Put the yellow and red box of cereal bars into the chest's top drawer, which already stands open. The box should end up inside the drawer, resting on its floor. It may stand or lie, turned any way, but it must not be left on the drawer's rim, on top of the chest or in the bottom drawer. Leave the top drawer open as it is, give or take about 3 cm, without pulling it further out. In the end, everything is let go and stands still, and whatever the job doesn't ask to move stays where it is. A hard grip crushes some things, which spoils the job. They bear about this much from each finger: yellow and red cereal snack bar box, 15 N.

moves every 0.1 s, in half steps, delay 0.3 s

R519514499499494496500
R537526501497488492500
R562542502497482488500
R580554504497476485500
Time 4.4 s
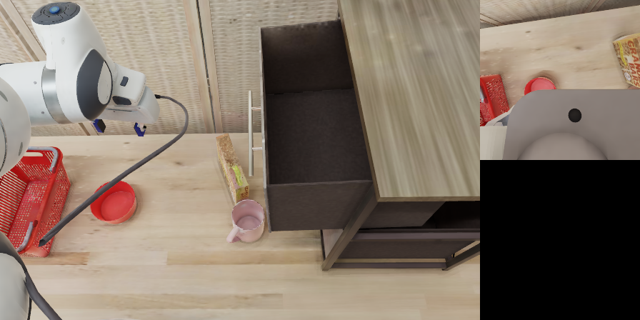C559 R428657366499600502599501486079e437553257

R578554505498476487500
R581554505497474485500
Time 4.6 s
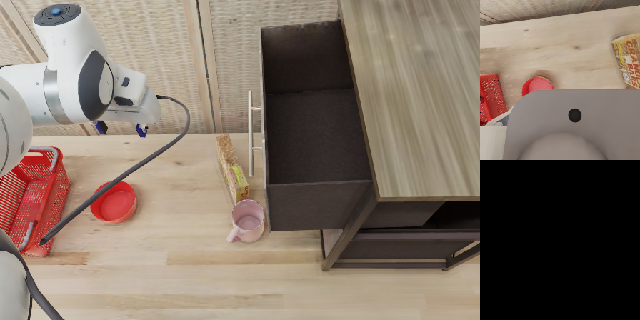C559 R431659366502600500599499490079e438553259

R581552505497474485500
R585552505496472483500
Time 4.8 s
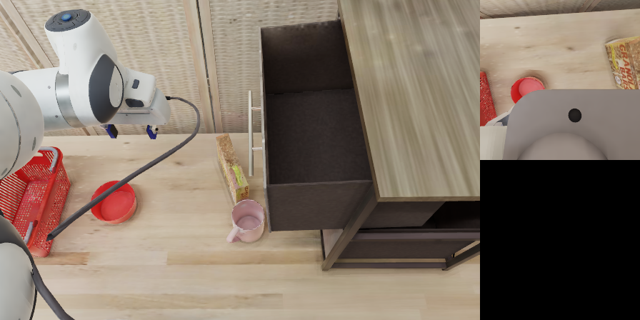C559 R437663366505600500600495495079e438553261

R564538505497480488500
R565538504497478488500
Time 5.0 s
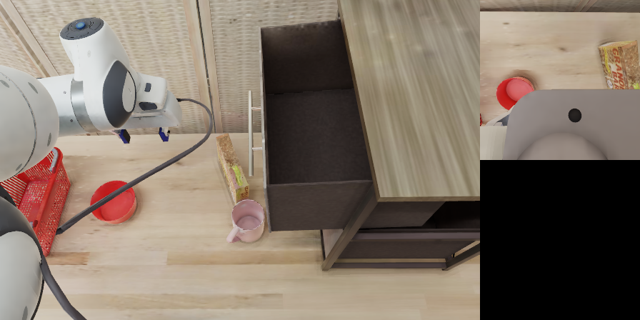C559 R443667366509600499600491501079e438553264

R571538505498476487500
R582542507497472485500
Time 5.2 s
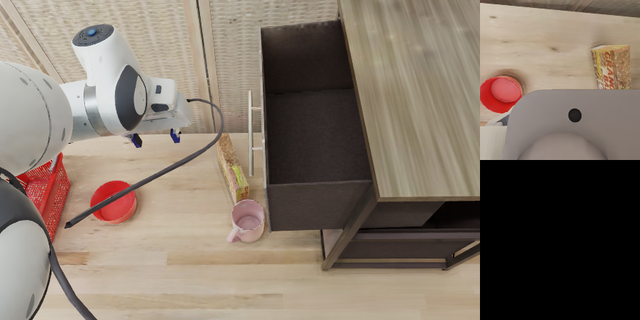C559 R448671367513599498599488506079e439554267

R565534504498480489500
R567536503498480489500
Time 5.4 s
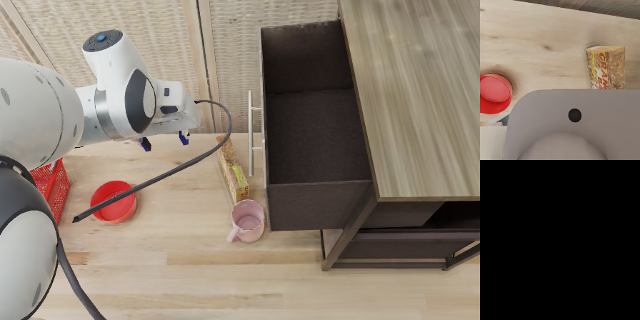C559 R452673367516599498598485511079e439554269

R573536504498476487500
R581538505497474485500
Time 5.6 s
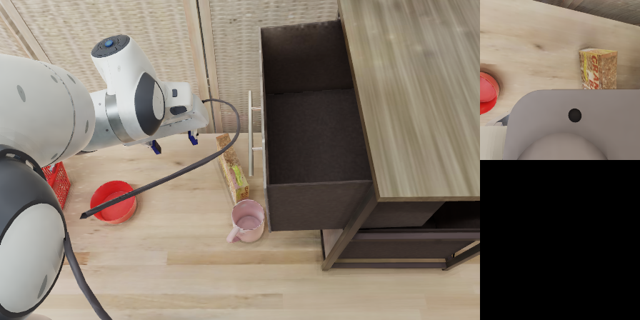C559 R458676367519598498597481517079e440555272

R567530506498478489500
R561528505498486494500
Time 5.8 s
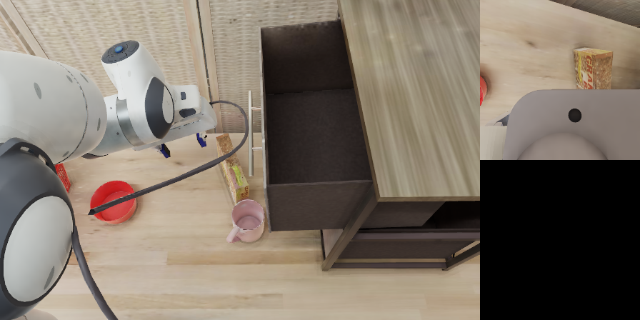C559 R462679367522598498595479521079e441555274

R554524509499490496500
R553518510499492496500
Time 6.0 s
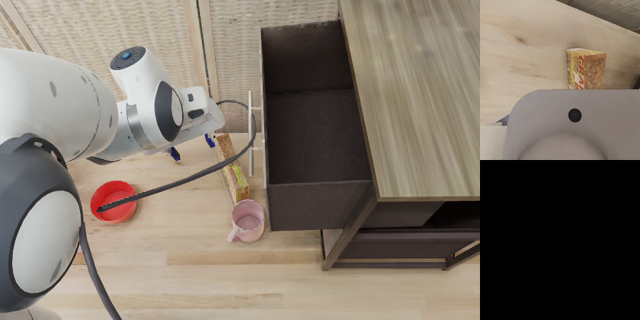C559 R468682367525597499593476526079e442556276

R551516511501494497500
R543514510
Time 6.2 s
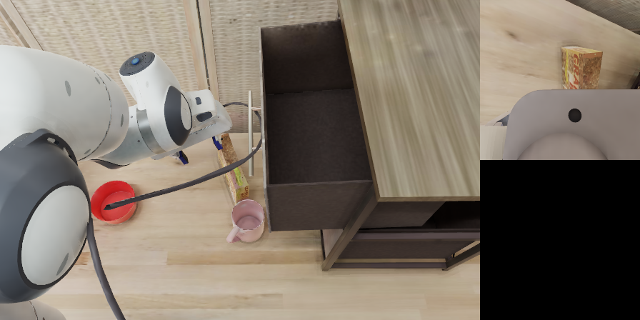C559 R471684366526597499593476528079e443557278

R538510510
R533508509
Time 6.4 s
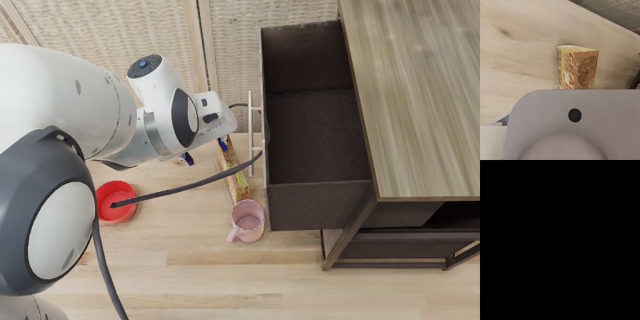C559 R475685367526597499593475529079e444557280

R530506509
R528506510
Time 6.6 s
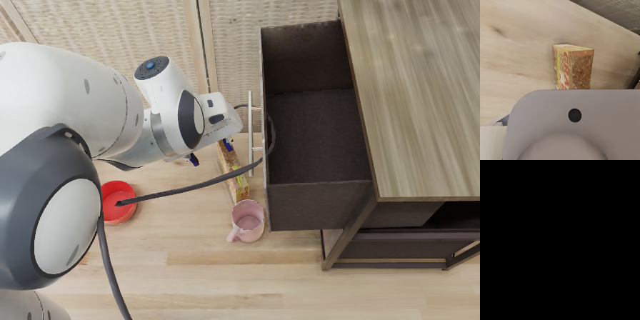C559 R476686367526597499593475529079e444558281

R529506507
R527506508
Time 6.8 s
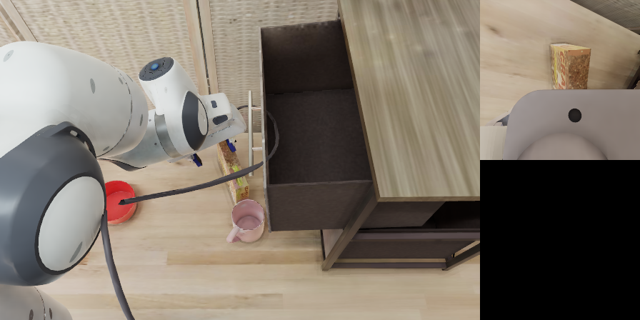C559 R478687367526597499593475529079e445558282

R523504506
R517502508
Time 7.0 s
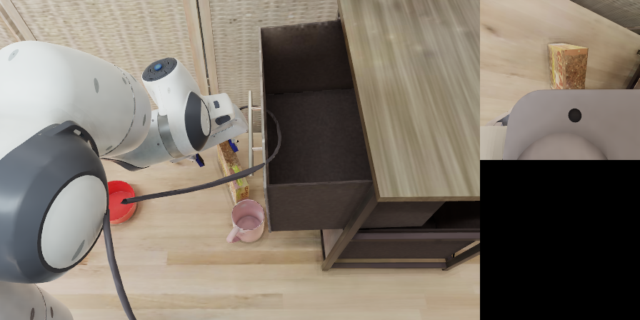C559 R480687367526597499593475529079e445558283

R514500507
R512500507
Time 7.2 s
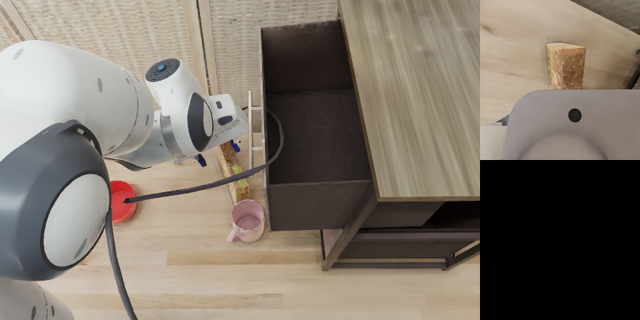C559 R481688367526597499593475529079e445558283

R512498507
R512498507
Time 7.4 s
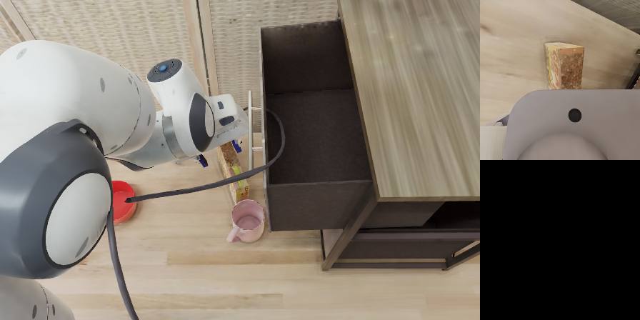C559 R481688367526597499593475529079e445559283

R511500505
R507500503
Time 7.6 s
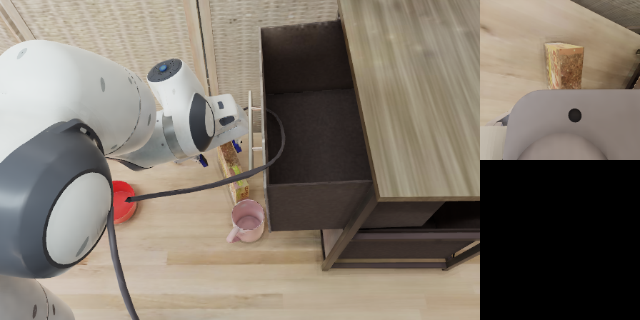C559 R481688367526596499592475529079e445559284

hold
hold
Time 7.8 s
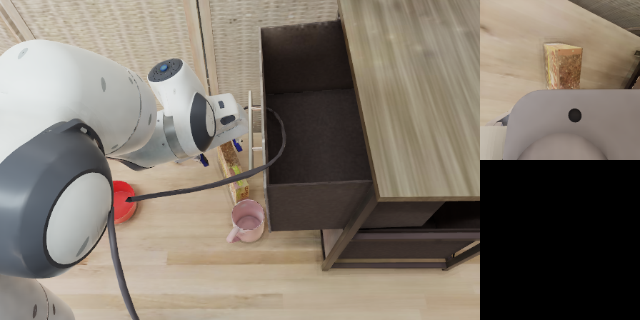C559 R482688368527596500592475530079e446559284

hold
hold
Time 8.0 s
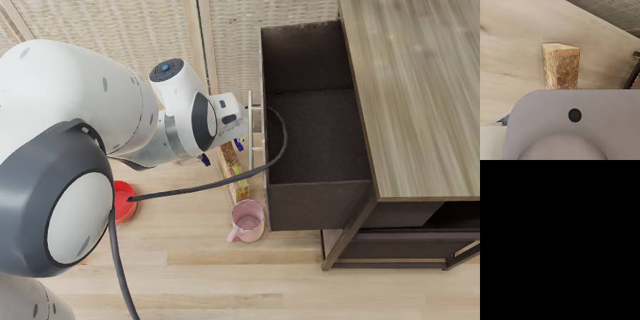C559 R483688368527596500592474530079e446559284

R501514502
R503530501
R506542501
R506550501
R506546501
